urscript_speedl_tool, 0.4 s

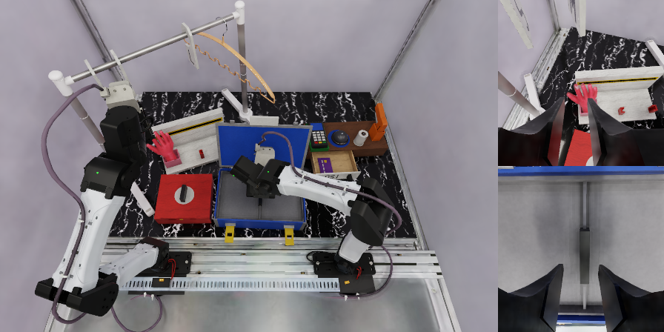R 38 839 388, 1 87 50, 100 1 -4, 38. L -301 566 467, -29 25 92, 96 3 29, 24. Camera 947, 0 86 50, 100 0 0

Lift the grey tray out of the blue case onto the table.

speedl(in_tool([-0.014, 0.001, 0.031, 0.00, 0.00, 0.00]), a=5) # right
rq_move(141) # right
speedl(in_tool([0.000, 0.000, 0.000, 0.00, 0.00, 0.00]), a=5) # left
rq_move(183) # left
